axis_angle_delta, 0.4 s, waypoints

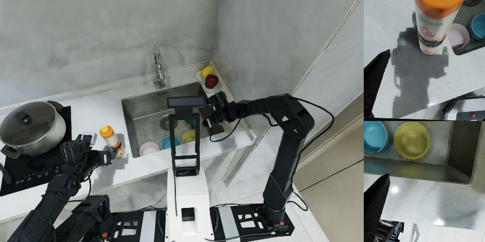R 355 -148 330, 44 16 -88, 33 -94 0, 100. L 197 325 403, 74 -8 -66, -11 -99 0, 100. Camera -157 27 1131, 54 -3 -84, -6 -100 0

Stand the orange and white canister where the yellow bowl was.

right position: 0.0 0.0 0.0; rotation: -0.60 0.68 0.43 0.1; gripper: 10.1
left position: -0.9 0.1 0.8; rotation: 0.21 -0.94 -0.27 0.9; gripper: 10.1
